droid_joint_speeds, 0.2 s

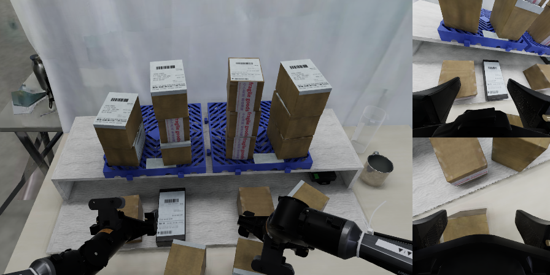R joints 38 72 -49 -20 64 -98, 192 -158 171, 33 -7 -94, -35 -93 -5, 99. L joints -39 69 -18 -66 -20 35, 271 173 143, 78 -22 -59, -10 -97 23, 98. Camera -131 0 828, 71 -1 -71, -2 -100 0

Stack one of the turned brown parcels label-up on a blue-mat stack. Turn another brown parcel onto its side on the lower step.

[0.24, 0.04, -0.05, -0.01, 0.06, 0.10, 0.00, -0.24, -0.01, 0.05, -0.46, -0.41, 0.31, 0.00]
